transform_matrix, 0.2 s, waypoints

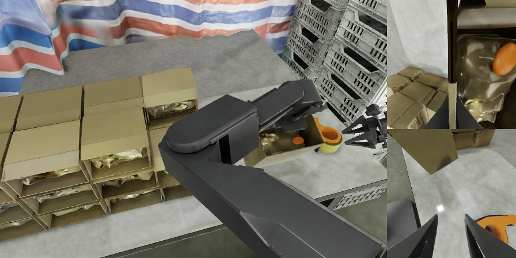R 438 -199 195, 37 70 -61, 91 -42 7, 40. L 491 40 265, 38 0 -92, -92 1 -38, 3. Camera 53 410 800, 66 -18 -73, -27 -96 -1
right matrix: 0.204 0.906 0.372 0.438 0.577 -0.418 0.702 -0.199 0.791 0.071 -0.608 0.195; gripper: 0.040
left matrix: -0.011 -0.924 0.383 0.491 -1.000 0.012 -0.002 0.040 -0.002 -0.383 -0.924 0.265; gripper: 0.003

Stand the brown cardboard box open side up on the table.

right matrix: 0.187 0.924 0.333 0.446 0.600 -0.376 0.707 -0.206 0.778 0.068 -0.624 0.196
left matrix: -0.007 -0.956 0.293 0.492 -1.000 0.006 -0.004 0.027 0.003 -0.293 -0.956 0.234; gripper: 0.000
